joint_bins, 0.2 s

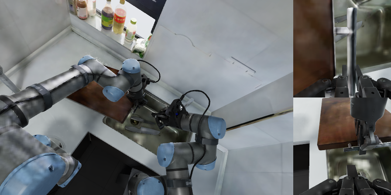R joints -67 -54 -128 -62 119 -44, 312 -151 527, 18 59 -79, 96 -29 0, 0. L joints -105 -89 -113 -67 68 -7, 385 -72 396, -7 -38 -92, -14 -91 38, 13. Camera 4 0 1210, 48 -11 -87, 31 -91 28

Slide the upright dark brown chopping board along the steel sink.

128 128 128 128 128 128 0 130 130 131 122 123 131 0
